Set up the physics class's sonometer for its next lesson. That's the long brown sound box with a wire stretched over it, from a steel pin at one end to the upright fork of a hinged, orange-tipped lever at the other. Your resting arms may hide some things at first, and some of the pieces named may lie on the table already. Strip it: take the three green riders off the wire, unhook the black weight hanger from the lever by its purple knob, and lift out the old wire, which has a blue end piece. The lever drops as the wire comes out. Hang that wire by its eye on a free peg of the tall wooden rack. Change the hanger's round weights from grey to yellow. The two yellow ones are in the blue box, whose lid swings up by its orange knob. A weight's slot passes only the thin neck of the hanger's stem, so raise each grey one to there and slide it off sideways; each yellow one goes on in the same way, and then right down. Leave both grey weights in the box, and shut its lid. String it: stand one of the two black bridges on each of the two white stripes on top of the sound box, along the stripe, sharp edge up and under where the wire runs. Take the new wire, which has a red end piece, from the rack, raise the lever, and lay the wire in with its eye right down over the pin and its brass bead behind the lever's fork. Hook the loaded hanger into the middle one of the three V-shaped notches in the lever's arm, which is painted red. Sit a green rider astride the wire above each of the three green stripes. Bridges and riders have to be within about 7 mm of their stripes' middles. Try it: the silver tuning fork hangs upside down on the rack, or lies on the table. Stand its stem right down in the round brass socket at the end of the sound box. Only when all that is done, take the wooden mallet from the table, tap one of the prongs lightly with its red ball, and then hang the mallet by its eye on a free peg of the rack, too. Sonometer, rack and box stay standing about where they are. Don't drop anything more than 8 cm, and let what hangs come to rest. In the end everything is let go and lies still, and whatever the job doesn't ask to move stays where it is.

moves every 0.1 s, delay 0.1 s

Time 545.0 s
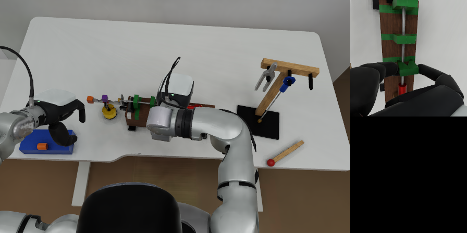C564 R509687352499596528506472596030e536630302 L446685327520598494526501597044e422622261

R503512496e496493501
R504508497499500498524
R505507497499500498524
R505505498499500498515
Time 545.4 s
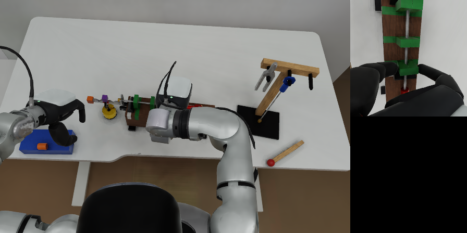C564 R508689352498596528505472596041e535629302 L446685327520598494526501597044e422622261

R505505497498500498505
R505505497
R504504497
R503503498
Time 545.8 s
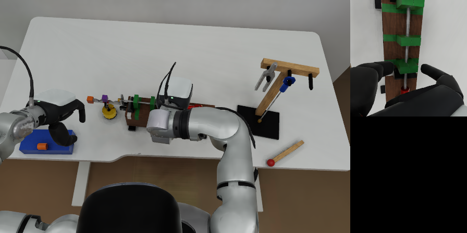C564 R509690351500596527505473596042e535629302 L446685327520598494526501597044e422622261

R501501499
hold
hold
hold
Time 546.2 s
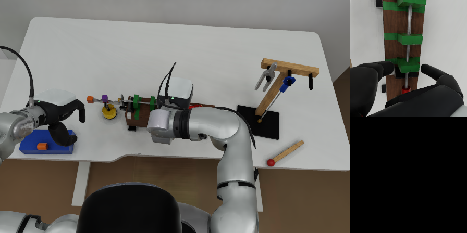C564 R509690351500596527505473596042e535629302 L446685327520598494526501597044e422622261

hold
R500494498
R500487496
R499480493
R500475492
R502479489503500507496e518483497
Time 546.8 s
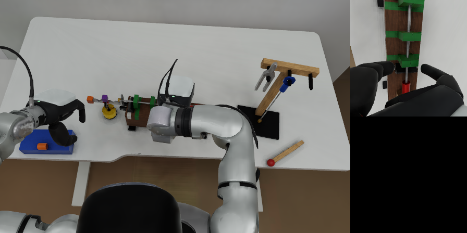C564 R510684350501596527505473596043e538626301 L446685327520598494526501597044e422622261

R504483489506500514500e531488494
R506485489509500519500
R504489487509499521500
R502487487509499522500
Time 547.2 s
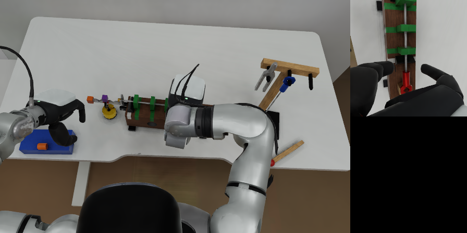C564 R515679346485593534513468594043e549623299 L446685327520598494526501597044e422622261

R500482491511498522500
R499479493512498522500
R498480491512498522500
R497480491512498522500
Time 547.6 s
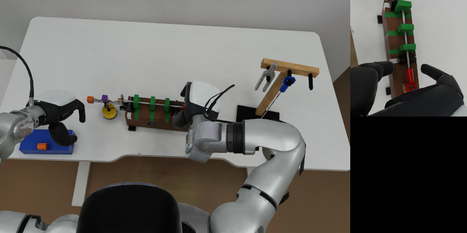C564 R519676343464583544523463590043e563626291 L446685327520598494526501597044e422622261

R499478492513498522500
R500477492513498522500
R501478492512498522500
R498478491512497522500
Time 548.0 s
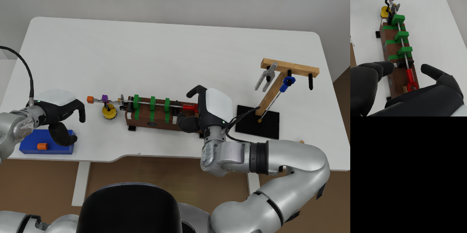C564 R522671340447567552534460585042e572627281 L446685327520598494526501597045e422622261

R501478491513498522500
R500477490513498522500
R502478490512498522500
R502479491512498522500
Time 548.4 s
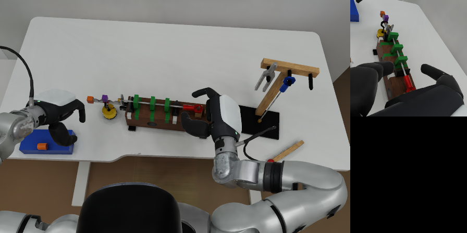C564 R525666337433545560544460580042e577629273 L446685327520598494526501597045e422622261

R505480492512499522500
R512484496511505518500
R520487499509512514500
R526492502507517512500
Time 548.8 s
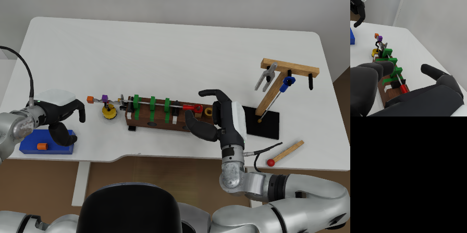C564 R528662336429525566555461574042e579632268 L446685327520598494526501597045e422622261

R528496503506518511500e499523491
R529496504506518511500e499526489
R529491506508519511500
R529490507509519510500
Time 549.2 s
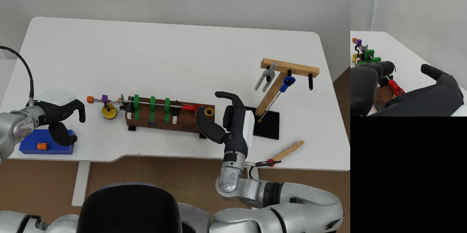C564 R539662338445511583576467555042e578640266 L446685327520598494526501597045e422622261

R530494506507519511500
R533495505507519511500
R532493505507519511500
R533492506507519510500
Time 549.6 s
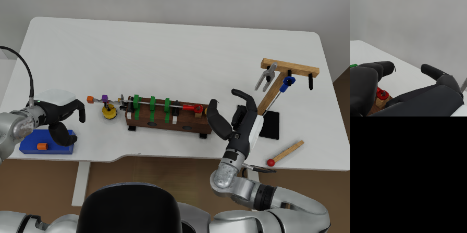C564 R549662340464499593591476535042e575649263 L446685327520598494526501597045e422622261

R534491506508520508500
R534493505507520508500e480529491
R535493504507520509500
R533493503506518508500
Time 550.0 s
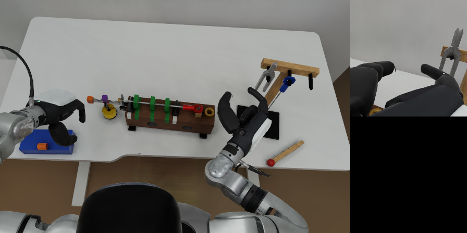C564 R559661343487490599598486512042e569659261 L446685327520598494526501597045e422622261

R529495501505516507500
R524495500504514505500
R515495499503508503500
R512495499503507502500
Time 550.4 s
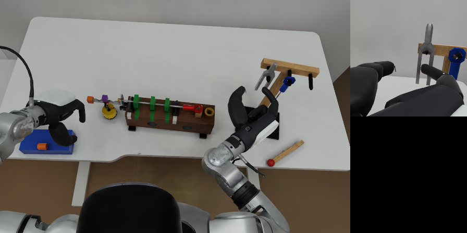C564 R567660344504486599600494495042e563665261 L446685327520598494526501597045e422622261

R510496499503506502500e486511497
R511497499503506502500e483513497
R510497499502505502500
R511496498502506501500
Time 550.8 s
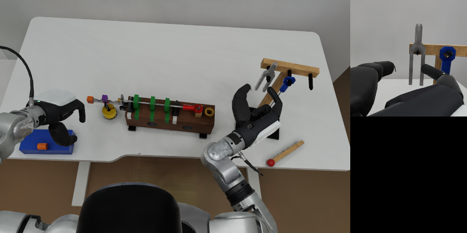C564 R570660345511484598599497488042e559668262 L446685327520598494526501597045e422622261

R509497498502506502500
R507498498502505502500e484509499
R504498498502503501500e486508496
R502497497
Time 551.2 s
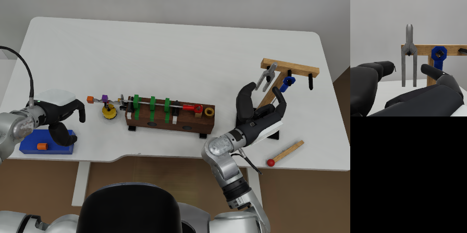C564 R572660346518483597598501482042e556669263 L446685327520598494526501597045e422622261

R502496496
R499498497
R498498497
R498498498
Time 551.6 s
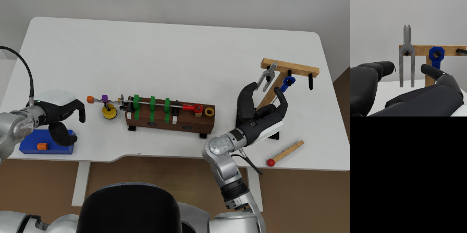C564 R573660345518483597598500481042e554670262 L446685327520598494526501597045e422622261

R499499498
hold
hold
hold
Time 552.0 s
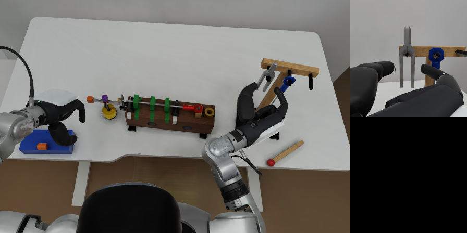C564 R573659345518482597598500482042e554670262 L446685327520598494526501597045e422622261

hold
R500500506
R501501511
R502501513
R503502510499500501500e486504506
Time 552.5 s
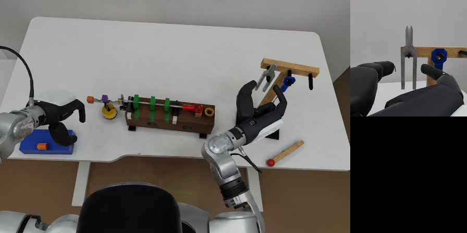C564 R573659348517482597598499482042e553670263 L446685327520598494526501597045e422622261

R503501509e484505504
R504499508
R506497508
R502499509
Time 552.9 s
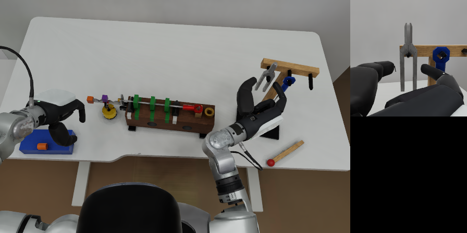C564 R574660350518483597598500482042e550671265 L446685327520598494526501597045e422622261

R501500507
R500500505e490502503
R500498504e489503502
R499498503501500500493
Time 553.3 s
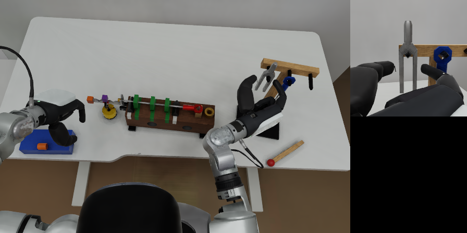C564 R574661352518484597598501482042e548671266 L446685327520598494526501597045e422622261

R501496502501500499493
R498497502
R498497502
R498498502
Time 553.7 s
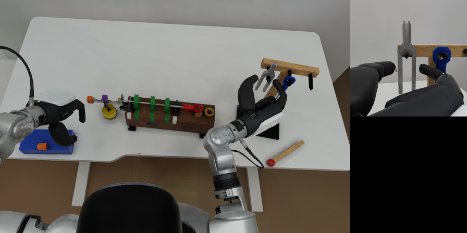C564 R574660352518483597598500482038e547672266 L446685327520598494526501597045e422622261

R498498501
R499499501500500500477
R499500500500500500477
R500500500500500500487
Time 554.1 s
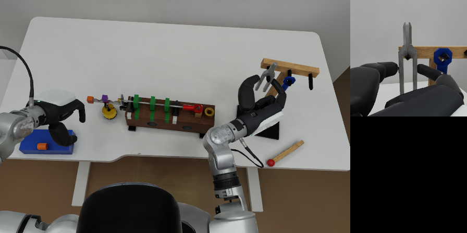C564 R574660352518483597598501482029e547672266 L446685327520598494526501597045e422622261

R500500500500500500487
R500500500500500500487
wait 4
R500497499
R500493499
R499492495
R499493492
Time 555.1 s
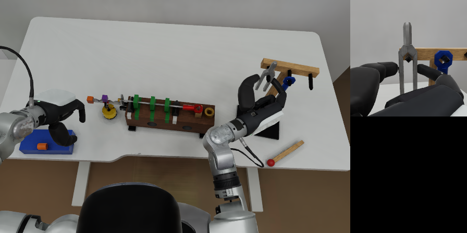C564 R574658352518483597598500482029e547672266 L446685327520598494526501597045e422622261

R498494487
R498497486e492505487
R498499486e489506487
R500498490
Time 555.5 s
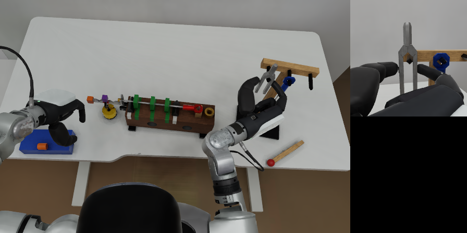C564 R573657348518483597598502482029e546673263 L446685327520598494526501597045e422622261

R501496492
R500499492
R499500490
R498500490
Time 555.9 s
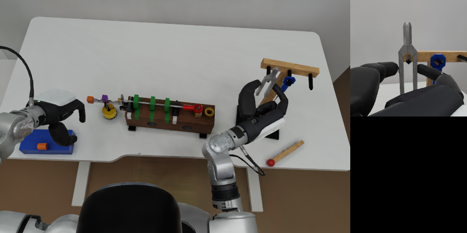C564 R572656345517482597598500482029e544674261 L446685327520598494526501597045e422622261

R498500490e491503491
R499501493e490503493
R500501496
R502499497
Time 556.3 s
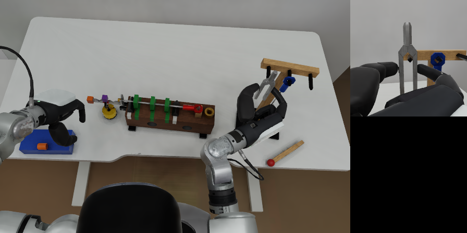C564 R572656343517482597598501482029e543674259 L446685327520598494526501597045e422622261

R501501498
R501502498
R501502498
R501501498
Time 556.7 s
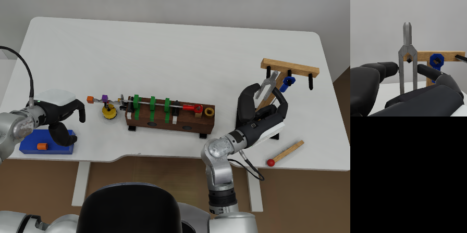C564 R572656343518482597598500482029e542674258 L446685327520598494526501597045e422622261

hold
hold
hold
hold
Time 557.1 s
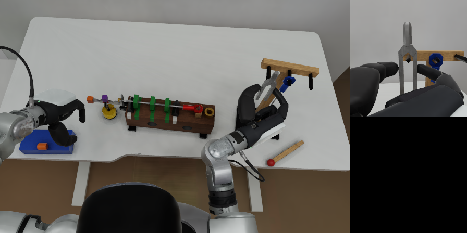C564 R572656343518482597598500482029e543674257 L446685327520598494526501597045e422622261

R500500499497499492490
R501500498495499485490
R499499497494498479490
R497499498495498478490
R497498498495497477490
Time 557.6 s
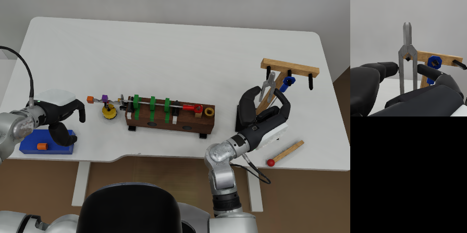C564 R572656341513485598597479484029e547674255 L446685327520598494526501597045e422622261

R497499498495497478490
R497499498496497478490
R496498498496497478490
R496499499496496477490
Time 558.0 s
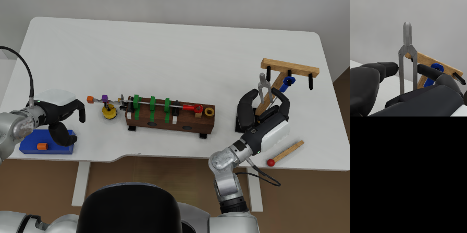C564 R571656341504488599588454491029e552672252 L446685327520598494526501597045e422622261

R495500499496496477490
R495500499497496478490
R496500498497496478490
R496500498497496478490
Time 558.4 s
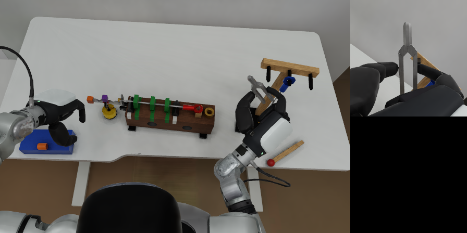C564 R568656341495493600573432498029e558669250 L446685327520598494526501597045e422622261

R496500499498496477490
R496500500498496478490
R497501499498496478490
R497501499499496478490
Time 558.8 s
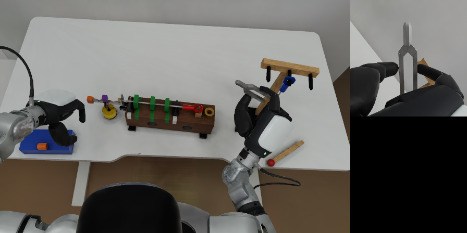C564 R565657341486498599553415506029e562666249 L446685327520598494526501597045e422622261

R497501499500496478490
R497501500500496478490
R497499500501496478490
R497499501502496478490
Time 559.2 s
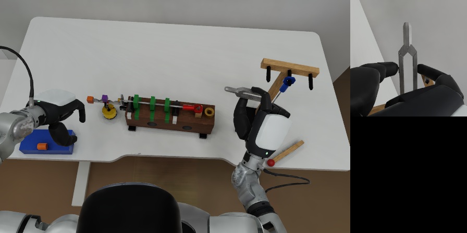C564 R561658341478504598528405510029e566663250 L446685327520598494526501597045e422622261

R498499501503496479490
R499499502503496479490
R499499502503497479490e504496507
R499500503503497478490e503497508
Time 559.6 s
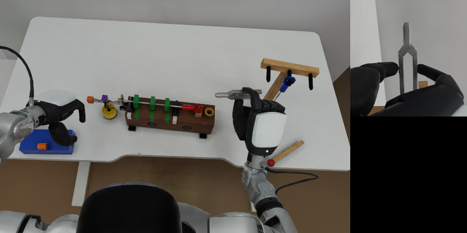C564 R556660341471508595502400509029e569661253 L446685327520598494526501597045e422622261

R500499503504497479490
R502498504505498478490
R503497504506498479490
R501500504506498479490
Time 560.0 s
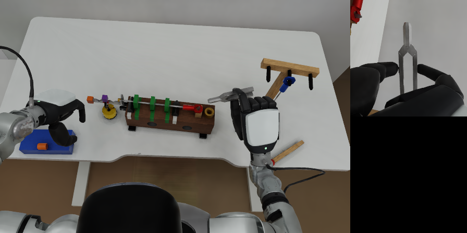C564 R552661342466512593476403504029e570659257 L446685327520598494526501597045e422622261

R502499504506498479490
R502499504506499479490
R503498505507500479490
R503498505508500479490
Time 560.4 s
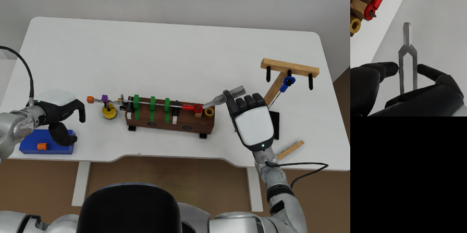C564 R547664342463516591451413496029e571657261 L446685327520598494526501597045e422622261

R503498506508500479490
R504499506508500478490
R504498507508501479490
R504498507509501479490e500498506
